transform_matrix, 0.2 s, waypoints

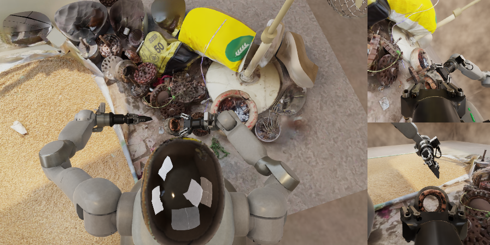R 410 84 183, 1 89 -45, 100 -3 -3, 78. L 434 186 219, 13 -97 -21, -51 -24 82, 28. Camera -4 -2 1552, 31 2 -95, 5 -100 0
right matrix: 0.042 0.999 0.009 0.410 0.448 -0.027 0.894 0.084 0.893 -0.034 -0.449 0.183; gripper: 0.078
left matrix: 0.848 -0.513 0.131 0.434 0.002 -0.245 -0.970 0.186 0.530 0.823 -0.206 0.219; gripper: 0.028

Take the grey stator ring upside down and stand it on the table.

right matrix: 0.008 1.000 -0.001 0.415 0.569 -0.004 0.822 0.087 0.822 -0.007 -0.569 0.169; gripper: 0.037
left matrix: 0.797 -0.595 0.104 0.441 -0.123 -0.328 -0.937 0.203 0.592 0.733 -0.334 0.193; gripper: 0.027
